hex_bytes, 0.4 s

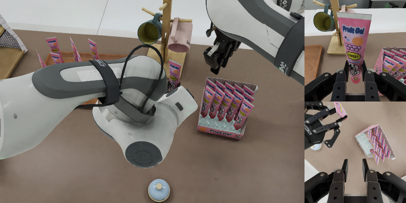R 164 512 465, -2 100 0, 71 1 70, 30. L 60 645 505, 23 47 85, 97 -2 -25, 27. Camera 851, -1 82 57, 100 1 0

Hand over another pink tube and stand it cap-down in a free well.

8EA6967497F58057EFA7782F9386D975A82D85DFFF
